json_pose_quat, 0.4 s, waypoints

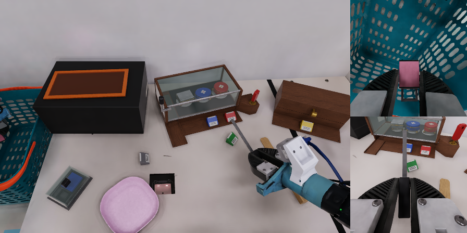R 271 -219 220, 77 40 -50, 46 -89 0, 18. L 420 550 172, 34 21 -92, -52 85 1, 33. Camera -15 15 752, 63 -4 -77, -6 -100 0
{"right": {"position": [0.271, -0.219, 0.220], "rotation": [0.118, -0.840, -0.206, -0.487], "gripper": 0.018}, "left": {"position": [0.420, 0.550, 0.172], "rotation": [0.197, -0.265, 0.942, 0.059], "gripper": 0.033}}

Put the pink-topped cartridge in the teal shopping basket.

{"right": {"gripper": 0.000}, "left": {"position": [0.422, 0.552, 0.068], "rotation": [0.202, -0.270, 0.940, 0.058], "gripper": 0.000}}
